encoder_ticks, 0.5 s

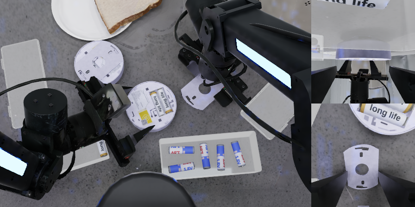R joints 18 139 98 -46 0 70, 423 -109 13, 1 1 -100, 78 62 1, 57. L joints -17 127 37 58 39 23, 358 29 59, 43 -79 -43, 87 48 -1, 82. Camera 158 -4 719, 30 0 -95, -2 -100 0
2257,3627,3162,1522,2051,2846,57,1855,3493,2472,2704,2490,2311,82

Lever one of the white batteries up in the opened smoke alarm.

2258,3597,3174,1471,2055,2848,68,1841,3527,2485,2740,2477,2297,82
